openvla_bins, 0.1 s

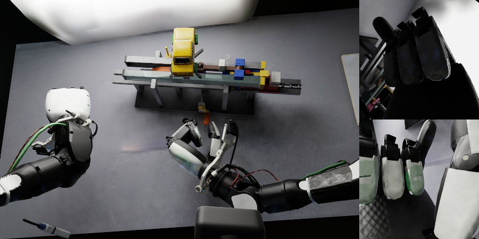R 57 16 789, 21 -23 95, 97 16 -18, 26, tips 48 99 69, 50 49 73, 23 76 8, 36 74 -7, 49 74 -22. L -246 7 783, 29 13 95, -26 -94 21, 37, tips 26 -110 65, 26 -47 68, 13 -81 2, 28 -79 -10, 44 -78 -23. Camera 852, -11 -29 -95

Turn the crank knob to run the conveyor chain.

done
